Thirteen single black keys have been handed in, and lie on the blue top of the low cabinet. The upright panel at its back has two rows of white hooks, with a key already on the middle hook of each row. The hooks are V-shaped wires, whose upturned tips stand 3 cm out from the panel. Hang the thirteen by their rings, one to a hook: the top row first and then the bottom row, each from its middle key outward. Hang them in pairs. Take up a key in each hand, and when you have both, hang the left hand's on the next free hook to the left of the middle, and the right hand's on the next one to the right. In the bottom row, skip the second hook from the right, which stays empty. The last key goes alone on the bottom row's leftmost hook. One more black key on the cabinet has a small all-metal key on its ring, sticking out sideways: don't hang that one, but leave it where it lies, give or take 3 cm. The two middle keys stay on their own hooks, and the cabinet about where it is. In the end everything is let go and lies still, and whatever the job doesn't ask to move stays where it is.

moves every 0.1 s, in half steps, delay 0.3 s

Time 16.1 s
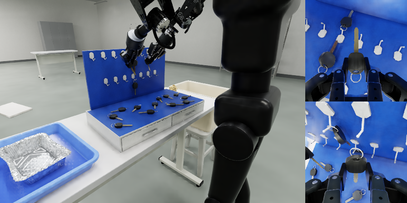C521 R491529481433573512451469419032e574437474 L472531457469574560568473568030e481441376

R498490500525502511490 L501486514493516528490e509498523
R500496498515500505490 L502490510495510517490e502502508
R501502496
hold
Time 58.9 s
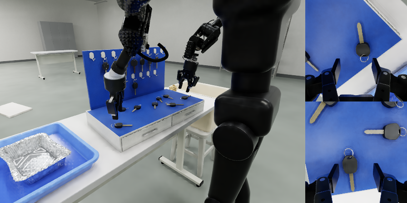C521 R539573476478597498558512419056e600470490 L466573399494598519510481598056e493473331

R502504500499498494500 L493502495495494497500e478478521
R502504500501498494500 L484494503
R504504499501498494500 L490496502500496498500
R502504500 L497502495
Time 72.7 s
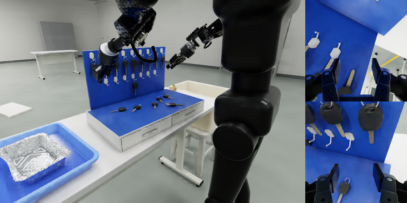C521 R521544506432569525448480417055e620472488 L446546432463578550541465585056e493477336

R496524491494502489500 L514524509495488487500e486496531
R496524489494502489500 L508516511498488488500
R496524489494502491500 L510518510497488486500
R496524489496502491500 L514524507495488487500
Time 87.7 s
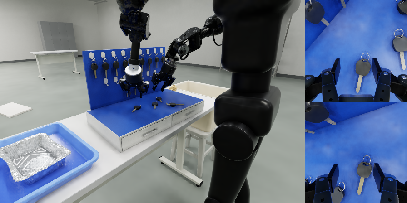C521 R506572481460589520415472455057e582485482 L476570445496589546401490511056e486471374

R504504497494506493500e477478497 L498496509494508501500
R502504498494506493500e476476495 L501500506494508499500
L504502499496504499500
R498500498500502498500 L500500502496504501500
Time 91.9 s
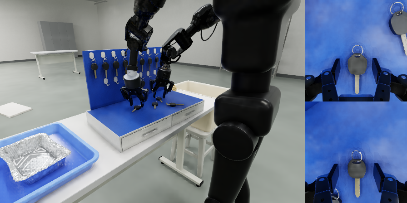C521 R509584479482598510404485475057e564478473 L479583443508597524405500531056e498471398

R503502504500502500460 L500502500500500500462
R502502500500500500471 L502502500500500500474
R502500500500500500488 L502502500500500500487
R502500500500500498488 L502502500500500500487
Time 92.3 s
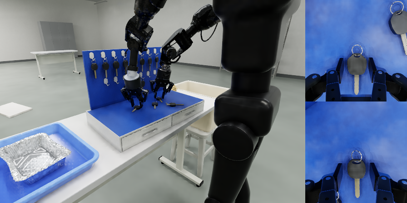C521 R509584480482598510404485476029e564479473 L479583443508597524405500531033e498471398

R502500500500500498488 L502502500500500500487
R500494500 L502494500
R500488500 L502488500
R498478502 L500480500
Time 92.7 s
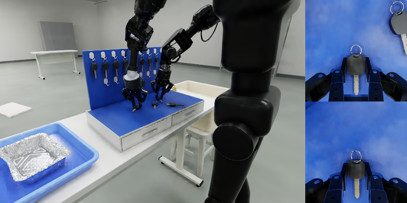C521 R509584480482598510404485476029e564478473 L479583443508597524405500531033e498471398

R497472505e492464502 L494474501
R497472505504496511490e502456512 L492472502507496503490
R500474510511490522490 L493474504511494504490
R512480510511490524490 L488478500514490507490
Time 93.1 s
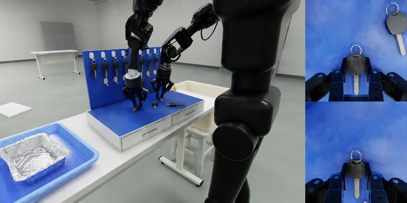C521 R510581479483598509404485477029e565476475 L480581443508597523405500532033e495468396

R517482513511490524490 L484480503518486509490
R517484515513488524490 L484482501520484508490
R520486518513490522490 L482484500520482508490e475482458
R520488518512492518490 L480484502522482508490e480484463
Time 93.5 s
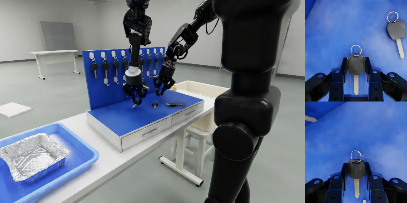C521 R510576481465592515410471468029e569470479 L478576445502594534403493525033e489464389

R521490520514492518490 L477482507522484508490
R516490519514490518490 L476484505522482506490
R517490521513492514490 L478486501521482504490
R513488524515492513490 L478486501521482504490
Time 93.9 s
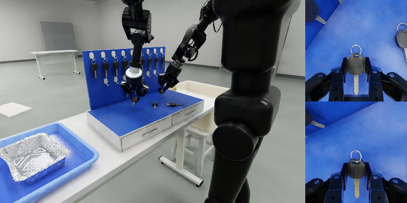C521 R512573484450584521418461458029e575468483 L475573446491587548402484511033e485462381

R511488522515492513490 L478488501519480504490
R511488522515492513490 L480488500519480504490
R509488525517492513490 L480486502521482504490
R507488525517492511490 L480486500523482501490
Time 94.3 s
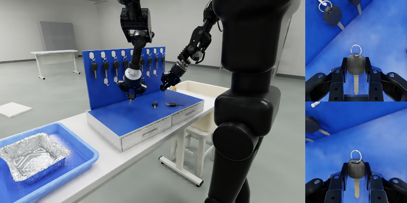C521 R514569488440576526425458448029e579469485 L470569447481578559402480496033e483463373

R505486524516492509490 L479488498523482501490
R501484524518492510490 L479488498521482502490
R501484522518492510490e546528515 L481488498521482502490
R501486524518496509490 L482486500525482503490
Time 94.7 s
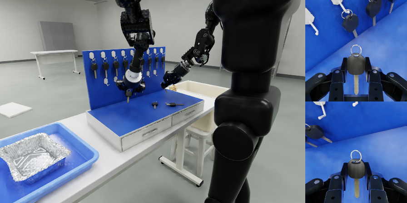C521 R515566493432567530432459439029e582470486 L467566448471567569404480480033e483466367

R500486529518498509490 L483486497525482501490
R497484525520494508490 L485488497525482501490
R497484525520494508490 L484486499527482503490
R495482524522496508490 L485490497527482501490
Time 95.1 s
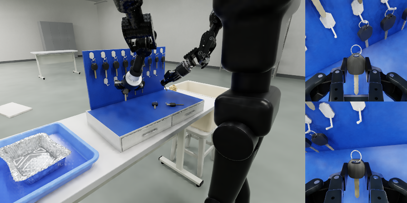C521 R514562496425557534440464429029e589475488 L463563448461554575408483465033e484470362

R495482524524496507490 L485490497527482501490
R494484522526494507490 L487490499529482500490e527546474
R494484522528494507490 L492492500531484500490e534552475
R495486517527494505490 L498502490527484501490
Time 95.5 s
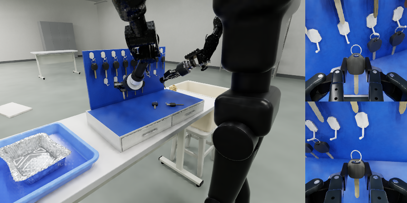C521 R512557499420547538446473420029e595479488 L460560449451537579414490450033e487476358

R497488513525496503490 L498502492523486501490
R499494506513498503490 L502500500514492499490
Re510510498 Le511512494
hold
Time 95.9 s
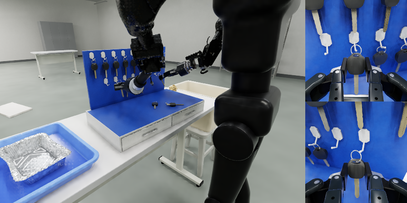C521 R511553502417536543451488414029e598483487 L458557449442520579419501441033e492483355

R499500504 L500504498
R499500504
hold
hold
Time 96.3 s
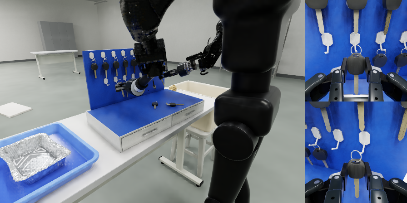C521 R511553502416534543451488414029e598485487 L459558448441519579420503440033e494486355

hold
R498502502 L496500503
R495504505 L495502507
R491506508 L492504512
R490508510e519522494 L493506514
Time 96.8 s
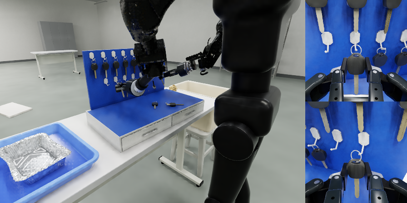C521 R511553502416534543451488414029e599486487 L458558449441519579420502440033e494486355

R490508512e525526493 L493506516e516518499
R497510517 L493506516e518520498
R497510515 L494510509
R494512509 L494510509
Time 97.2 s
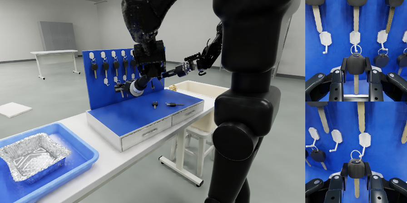C521 R509555504416534542452488413029e600488486 L457559451441519579420502440033e495487357

R493512506e514526489 L493510507
R493512506e520530488 L495510507
R499510506 L495506505500500500514
R498506502 L497504505500500500509e513512495
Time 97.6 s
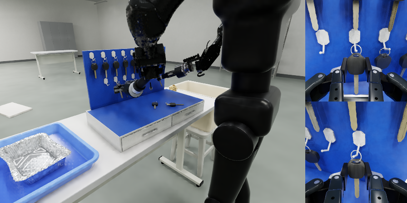C521 R507556506416534542452489413029e601491485 L456561453441519579420502440033e497490357

R498502498500500500514 L496500503500500500506e511510494
R500502500500500498509e507508496 L505510495
R500502500500500498506e509508496 L503506495
hold
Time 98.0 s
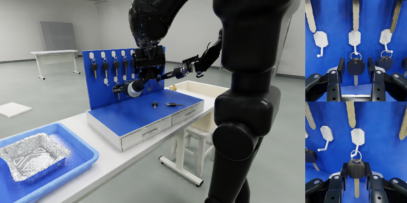C521 R507558507416534543451488414030e603494484 L454562454441518579420502440041e498491358

hold
hold
R502498500 L505498495
R504498497 L508496490
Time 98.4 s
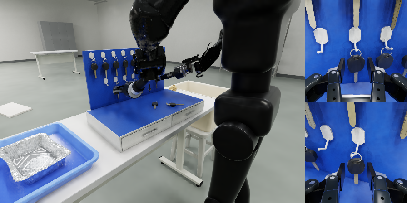C521 R507558507417535543451488414037e604495483 L455562454441519579420502440041e499492357

R507498496 L510494482
R509498496e523510493 L512494477
R511498496e527514492 L516496478489506496500
R514498497 L517500482480514492500e483476465
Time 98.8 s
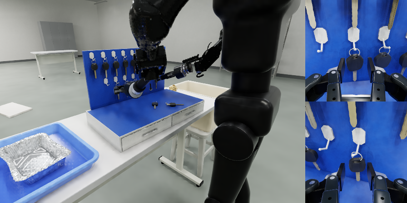C521 R508558506416535543451488414037e605495483 L456561452441519579420502440041e498491355

R512498498 L514496491478516492500e482474471
R512496498 L519504492476514493500
R511498496 L525506501478514494515
R511498496e523512491 L522500506483514495515
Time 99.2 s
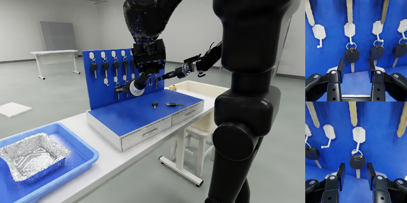C521 R510557505416535543451488414037e609496483 L460562449449531580416499446041e495487351

R511498494e525514491 L524504505485512495510
R514498497 L522504508485512497500
R511498496 L524504509487512497500
R512496498 L524504509487510497500e498500509
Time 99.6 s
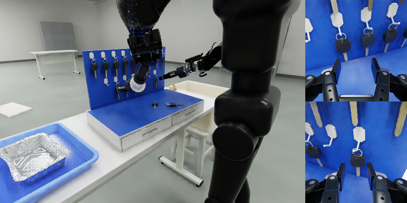C521 R512556504416535543451489413037e611496482 L465564449458545579411496455056e492484351

R509496496 L526504507487510497500e500502510
R511498496e521510492 L530506508489510496500
R511498496500500500511e522512489 L528506508489510496500
R514498497500502500511 L529506510487508497500
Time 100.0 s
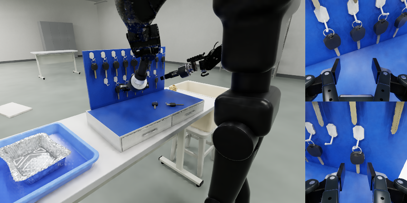C521 R514555503417535543451488414037e614497482 L470566449465554576408494462056e491482353

R511496496500500500508 L529506510489508496500
R509496496 L529504512489510498500
R509496496 L527504511489510498500
R511496496e517506492 L527504511489508496500
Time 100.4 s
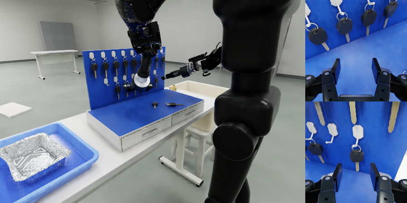C521 R516555502417535543451489414047e617497481 L476568450471562573405494468056e490482356

R511498496e520508490 L526506509489508496500
R512498498 L526506509489508498500
R511496496 L526504509489508498500e504506522
R512496498 L526504509487508499500
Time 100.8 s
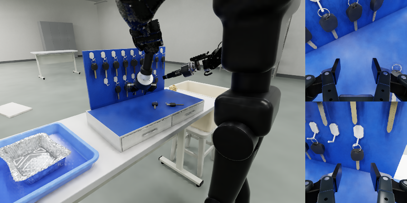C521 R518554501416535543451488413048e620497480 L481569451477569569404493475056e490482360

R512496498 L528506508487508497500
R511496496 L528504508489508496500
R505498497e514508491 L516500507494506499500
R506500499e514510489 L513502505494506499500
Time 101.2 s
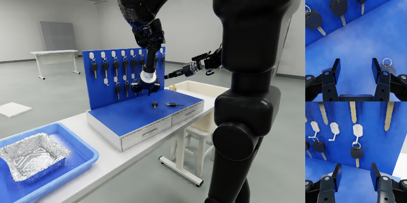C521 R519553500416535542451488413048e622497479 L487571452482575563402493481056e491482365

R507498496 L517504505491506498500e494482532
R507498494 L518502507491504498500e492480532
R506498499 L507494513494504501500
R506496501 L510498508492506500500
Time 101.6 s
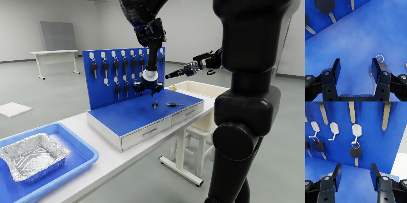C521 R521553500416535542451488413048e624498478 L492573452487580559401495485056e491481369

R508496498 L517502503491506498500
R506498501e513508491 L511500506
R504498499e512508489 L511500504496502499500e494474530
R504498497 L511502502493504497500e493468536
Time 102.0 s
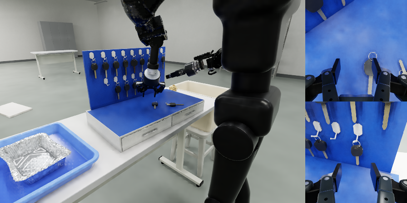C521 R522552499416535542451488413048e625498478 L494573453489583555401494489056e490478375

R503498495 L499492515494506501500
R504498499 L504494511494504501500
R504498501 L511500504
R504498501 L509500502496502499500e499478527
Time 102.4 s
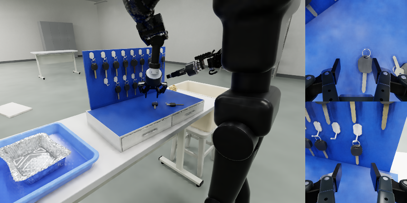C521 R523552499416535542451488413048e627498477 L496573453492586551400496492056e490475379

R504498501 L506502501493504497500e499470533
R504498501e510508490 L499492515496504501500
R504498501e510508490 L502494512496502501500
L507500503496502499500
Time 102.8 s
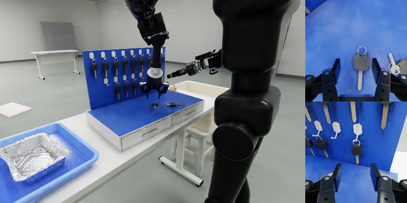C521 R523552499416535542451488413048e628498477 L498574453495588547400497494056e490473384

R501498496 L505500503496502499500e503478524
L502500502496502499500e504474528
L499494513498504500500
R502500502 L502496508
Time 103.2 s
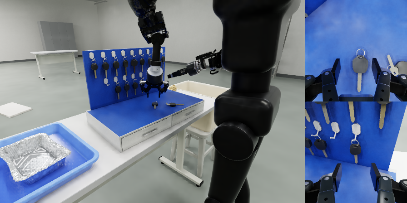C521 R524552499416535542451488414048e629498476 L500575452496590543400498495056e491470388

L503498504
R504498501e508508490 L502500502494502499500e507484523
R504498499e510508490 L504502501491504498500e513480532
R504500497 L500496510494504499500
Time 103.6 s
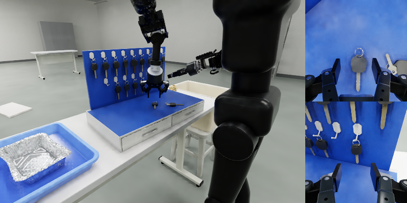C521 R524552498416535542451488414048e629499476 L500574454497591542400498497056e492467392

R501500494 L502498508494502499500
R501498496 L503502504494502499500
L505502503493504497500
Le512488520
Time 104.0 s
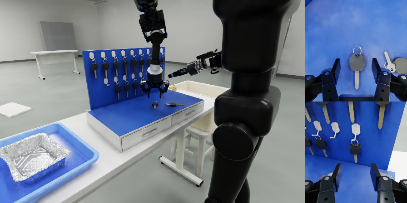C521 R525551498417535543451489414048e631499475 L500575454499593537400499499056e494465396

L499498504e507488515
L500496508
L499498504
hold
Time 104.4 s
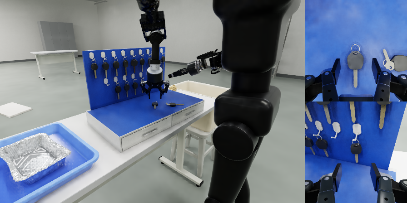C521 R525551498416535543451489414048e631499475 L501576453501594533400501500056e496465398

hold
hold
L500508500
L500518502
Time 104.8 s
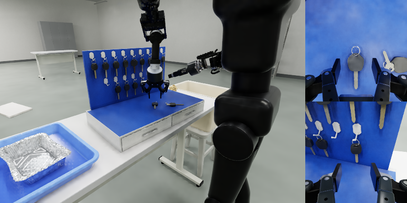C521 R525551498416535543451488414048e631499475 L501575454501594534400500501056e496465399

L502526500
L504528499
L504526499
L504524499
L504518499
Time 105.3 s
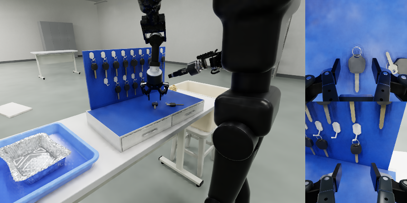C521 R525551498416535543451488414048e631499475 L500579454500594534400500500056e498467400

L504512499
L502506500
hold
L500502500500500500462e504494507
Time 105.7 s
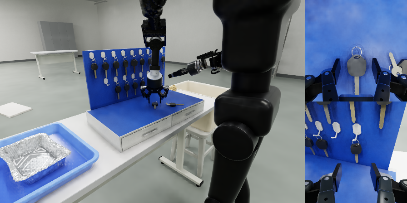C521 R525551498416535543451488414048e631499475 L501583454500594534400500500056e500469400

L502502500500500500462e504494507
L501498504500500502474
L500500500500500502486
L504502497500500500486
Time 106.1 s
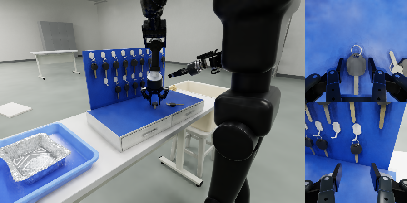C521 R525551498416535543451488414048e631499475 L501583454501594534400500500033e500469401

L502502498500500500486
L498480498
L498458500
L482458502511490506490
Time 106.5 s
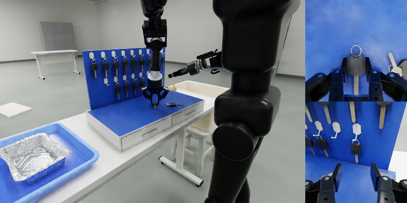C521 R525551498416535543451488414048e631499475 L501583454500594534400500500033e499468400

L471468500521482512490
L453476489525478511490
L442478485525478511490
L426480478523478512490
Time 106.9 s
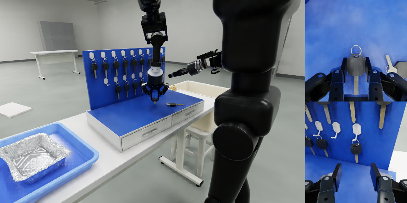C521 R525551498416535543451488414048e631499475 L499576455494591541400496494033e494464396

L428480476522480510490
L445488479516484507490
L446488476514486507490
L440484478520484508490
